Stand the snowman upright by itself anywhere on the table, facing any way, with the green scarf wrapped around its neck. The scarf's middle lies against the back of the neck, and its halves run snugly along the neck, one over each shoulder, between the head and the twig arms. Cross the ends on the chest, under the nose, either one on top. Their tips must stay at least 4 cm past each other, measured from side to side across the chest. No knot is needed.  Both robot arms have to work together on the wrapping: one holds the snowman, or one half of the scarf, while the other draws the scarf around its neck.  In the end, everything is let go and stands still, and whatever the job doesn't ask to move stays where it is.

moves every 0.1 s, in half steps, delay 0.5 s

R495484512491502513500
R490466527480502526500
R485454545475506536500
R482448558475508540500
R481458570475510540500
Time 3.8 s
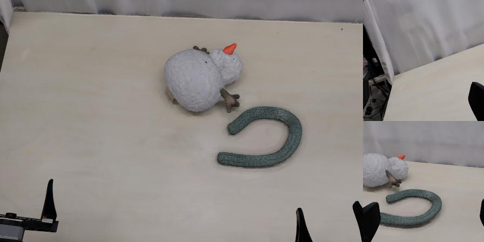C570 R567679270493523597599493509100 L425671284508506599591541490101

R480466578475510538500
R479480586475512536500
R477488588477512534500
R481494570482510525500
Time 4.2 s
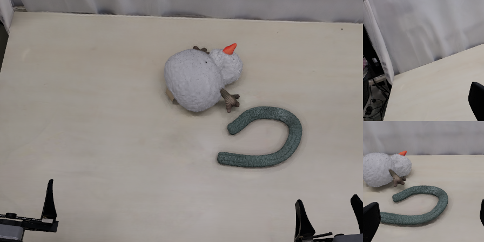C570 R565674275491536593599509506100 L425671284508506599591541490101

R481502570484510523500
R480508576482512523500
R480510574484512523500
R480514576484514523500
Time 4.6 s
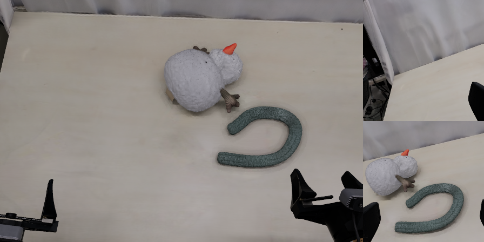C570 R562671288488549586596529497100 L425671284508506599591541490101

R478522578482514521500
R478520580484514521500
R476522582484514521500
R474524582483512519500
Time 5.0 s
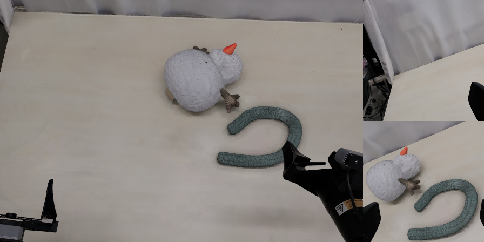C570 R559673300486558580591540486100 L425671284508506599591541490101

R472526582481512519500
R480520554485508515500
R478520552485510515500
R473520560481510516500
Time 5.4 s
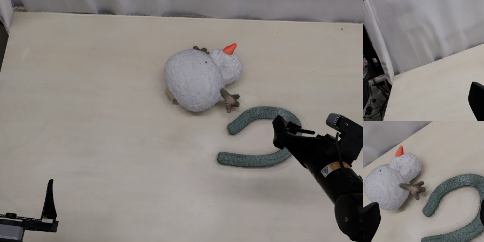C570 R556677313486565575584548474100 L425671284508506599591541490101

R470522575477514518500
R478518552485508511500
R478520550483508511500
R472524558481510514500
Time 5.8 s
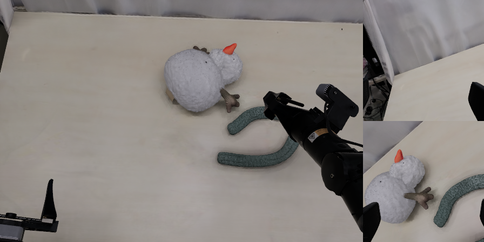C570 R553681324484570570578553465100 L425671284508506599591541490101

R467524567477512516500
R463530569475514518500
R463536567473514516500
R467536561475512516500
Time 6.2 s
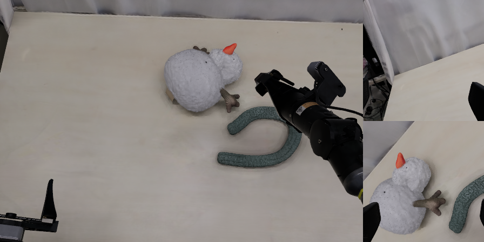C570 R549684334482575564570555455100 L425671284508506599591541490101

R466542555473514516500
R466544549473514514500
R467544543475514514500
R476532524483510509500
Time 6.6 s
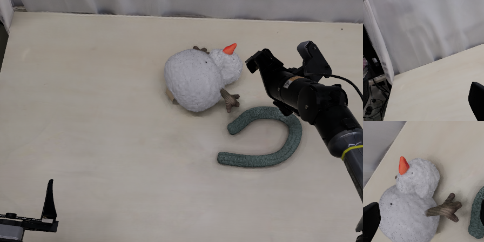C570 R544688347479580556560555442100 L425671284508506599591541490101

R481528516485508507500
R483526513487506507500
R483526513487506507500
R483524509488506505500
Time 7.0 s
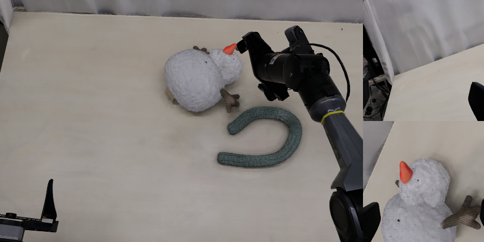C570 R539695357477586546550551430100 L425671284508506599591541490101

R485520507490504505500
R486518505490504505500
R488516505492504503500
R488516505490504503500
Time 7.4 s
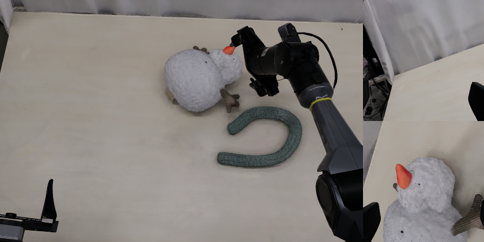C570 R537700360476588541545548425100 L425671284508506599591541490101

R488516505492504503500
R492510503494502502500
R496506498
R498504498
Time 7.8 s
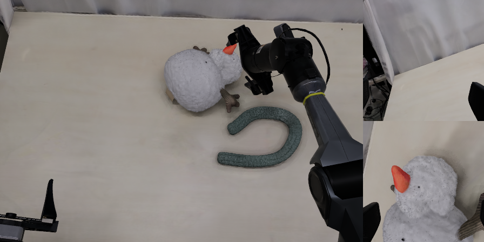C570 R535703362475589538542545421100 L425671284508506599591541490101

hold
hold
hold
hold
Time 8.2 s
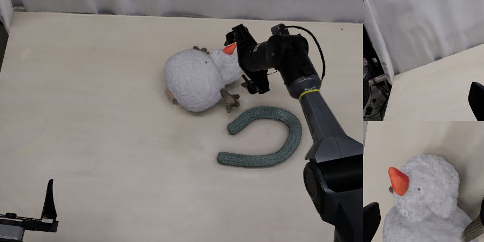C570 R534704362475590536540543419100 L425671284508506599591541490101

hold
hold
hold
R487520511
R474542522
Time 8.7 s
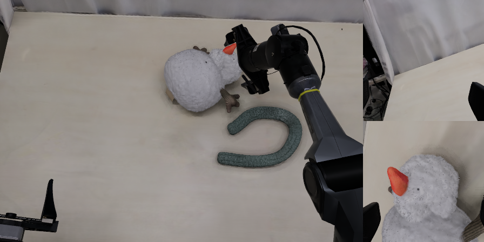C570 R534705362475590535540543419100 L425671284508506599591541490101

R470554526498498500500
R474556524
R485536515
R491528513
R491524515
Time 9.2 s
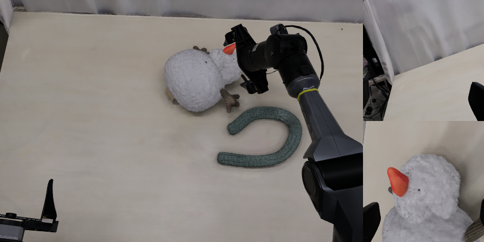C570 R532707364474590535540543419100 L425671284508506599591541490101

R491524515
R495518508
R496516504
R496514506
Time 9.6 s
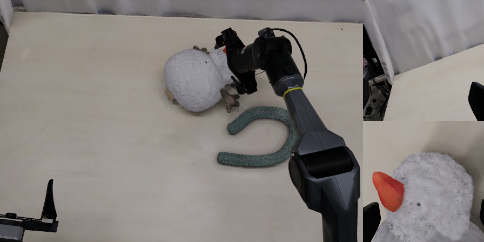C570 R529715367473590533540542419100 L425671284508506599591541490101

R496514506
R496516506
R496516506
R496514506
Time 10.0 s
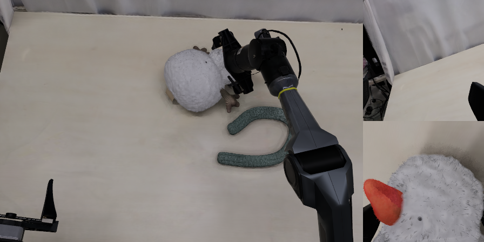C570 R527719369473590534540542419100 L425671284508506599591541490101

R498508504502500498460
R500504504502500498460
R502502502502500498474
R502500502502500498478
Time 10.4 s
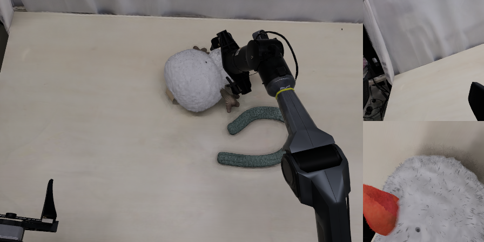C570 R526722369473590533540542418100 L425671284508506599591541490101

R502500502502500498478
R502502502502500498478
hold
hold
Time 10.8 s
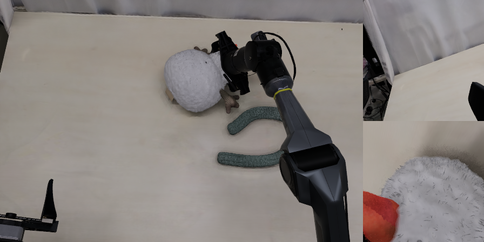C570 R526723370473590533539542418082 L425671284508506599591541490101

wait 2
R494478504513494491490
R489454507525490484490
R480436504534484479490
R476422502538482479490
R470416500541478483490
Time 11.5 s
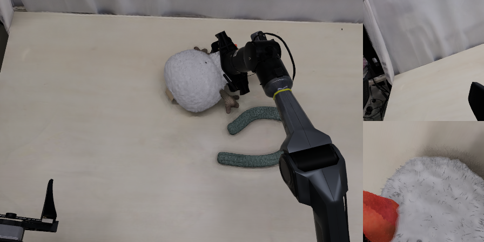C570 R526723370473590534540542418082 L425671284508506599591541490101

R464412501541474485490
R460418503541472489490
R458426503541470491490
R456434501542468493490
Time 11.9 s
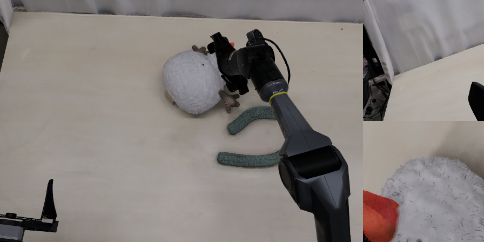C570 R524718369481588544550547428082 L425671284508506599591541490101

R456438499540468493490
R458436499542468493490
R458434497542470493490
R456434495544470495490
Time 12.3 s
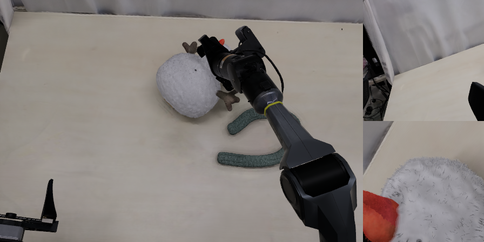C570 R518709367480580557565554447082 L425671284508506599591541490101

R454434496544472495490
R454436498544474495490
R454436498546476494490
R454436500546478492490
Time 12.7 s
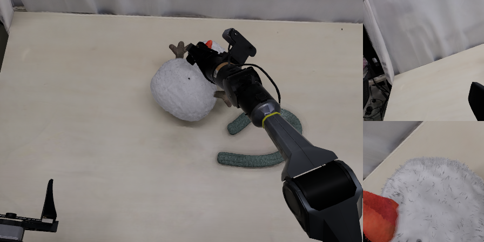C570 R512705365473570566577557471082 L425671284508506599591541490101

R454436498548478492490
R458436497549482490490
R462434497549486490490
R466436499549488490490
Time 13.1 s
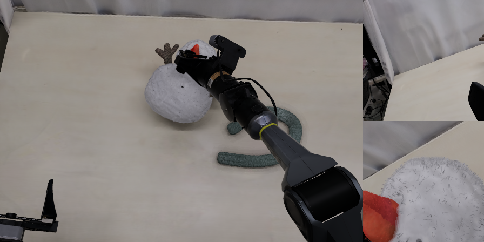C570 R505700362465558574583556496082 L425671284508506599591541490101

R466440499551490490490
R466448501551492490490
R464460501551494488490
R464472499549498486490
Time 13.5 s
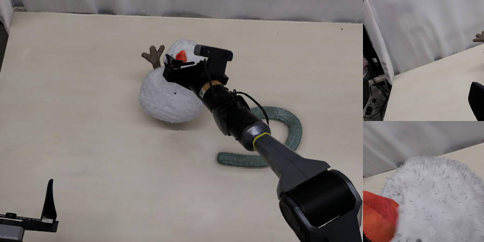C570 R497697359458544580586547519082 L425671284508506599591541490101

R466476497549500486490
R469478494547502486490
R475476494543502487490
R484476495535504491490
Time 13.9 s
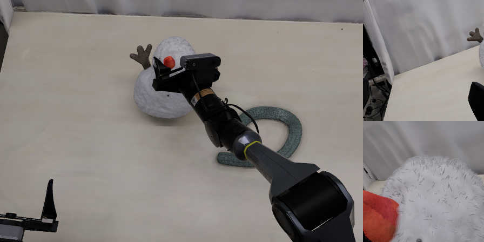C570 R491692358454526585587533537082 L425671284508506599591541490101

R492482499526504494490
R498488502520506496490
R500492502518506499490
R500494502516506499490
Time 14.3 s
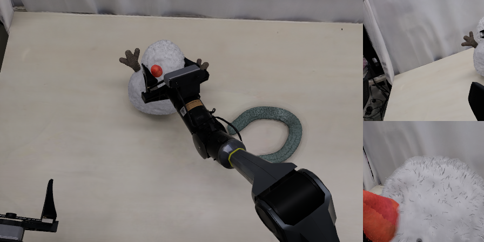C570 R485693356453510588588515545082 L425671284508506599591541490101

R498498502516504499490
R500498504512504499490
R502496506508504499490
R502496506
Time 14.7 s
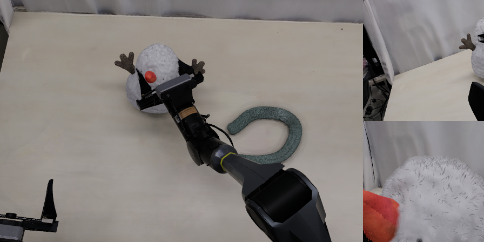C570 R482694354453503588588506546082 L425671284508506599591541490101

R503496508
R505496508
R505494508
R502494506
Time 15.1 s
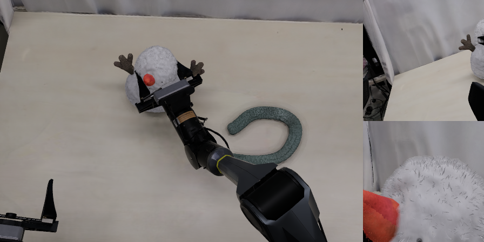C570 R482694354454498589589502546082 L425671284508506599591541490101

R502496504
R502496504
hold
hold
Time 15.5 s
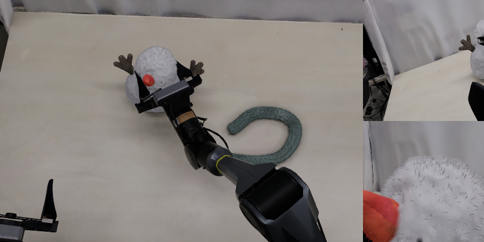C570 R482694354454497589589502546082 L425671284508506599591541490101

hold
R500502500
R500508500
R500508500500500500518
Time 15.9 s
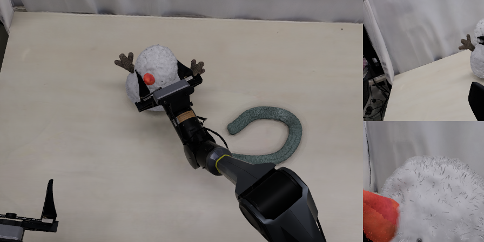C570 R482694354455497589589501545082 L425671284508506599591541490101

R500506500500500500518
R500506500500500500513
R500506500
R500506498
R500506498
hold
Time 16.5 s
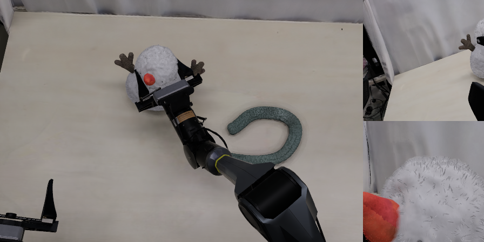C570 R482694355455496589589501545097 L425671284508506599591541490101

hold
hold
hold
hold
